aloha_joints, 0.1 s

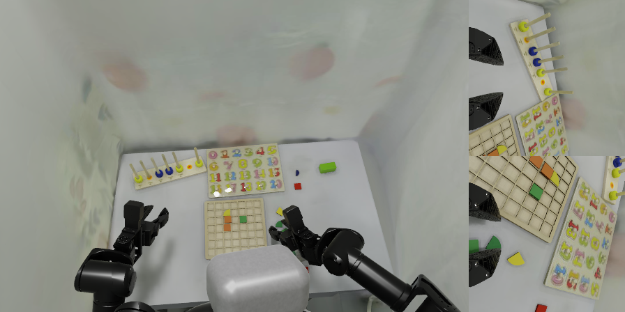R joints -20 -49 50 -116 -62 41 -26, 425 -109 51, 56 33 -76, 52 -86 0, 39. L joints 18 20 21 -145 27 73 -7, 422 304 188, 78 -14 -61, -18 -98 0, 39. Camera 3 19 1287, 50 3 -87, 3 -100 -1
[0.322, 0.350, 0.369, -2.529, 0.472, 1.266, -0.121, 0.42, -0.354, -0.851, 0.864, -2.020, -1.089, 0.718, -0.460, 0.43]

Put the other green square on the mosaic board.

[0.322, 0.350, 0.369, -2.529, 0.472, 1.266, -0.121, 0.43, -0.317, -0.943, 0.882, -1.992, -1.010, 0.633, -0.309, 0.44]
